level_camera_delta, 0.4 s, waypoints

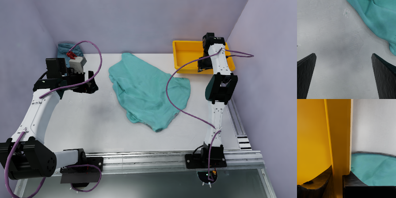R 333 760 651, 25 96 15, -2 16 -99, 5. L -284 651 449, 31 68 67, 95 -17 -28, 79. Camera 853, 1 86 50, 100 -1 0

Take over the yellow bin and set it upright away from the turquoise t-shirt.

R424450430499493499495 L531484510481520510494
